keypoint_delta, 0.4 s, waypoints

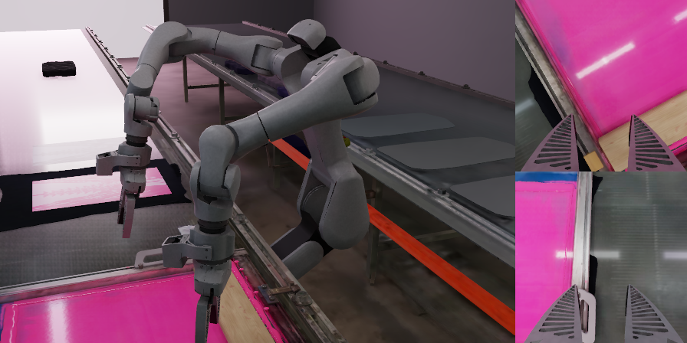R -369 698 1473, -19 98 -7, -35 0 94, 82. L -102 723 1020, -6 100 1, 18 1 98, 93. Base. Camera 833, 0 34 94, 100 0 0

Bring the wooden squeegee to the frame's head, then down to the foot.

R504494543495499493494499502 L503506552544501501473500496 B500500500
